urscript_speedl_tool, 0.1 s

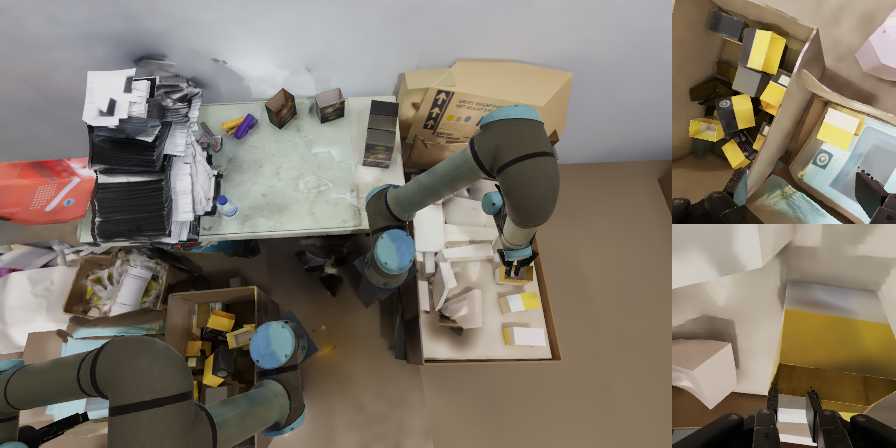R 625 1215 257, -1 69 -72, 100 1 0, 25. L -681 1020 -181, 16 98 14, -88 21 -43, 87. Camera 1186, 0 94 34, 100 0 0

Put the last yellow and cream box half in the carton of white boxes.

speedl(in_tool([0.000, 0.011, -0.032, 0.00, 0.00, 0.00]), a=5) # right
rq_move(181) # right
speedl(in_tool([0.000, 0.000, 0.000, 0.00, 0.00, 0.00]), a=5) # left
rq_move(0) # left
